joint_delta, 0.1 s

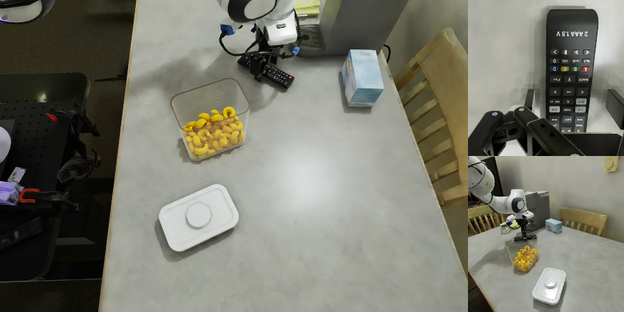R joints 6 58 15 -72 -17 129 62, 711 219 11, 0 0 -100, 62 78 0, 76. Camera 578 -391 691, 3 45 -89, 100 -7 0

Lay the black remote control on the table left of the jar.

R497498502489497507493460
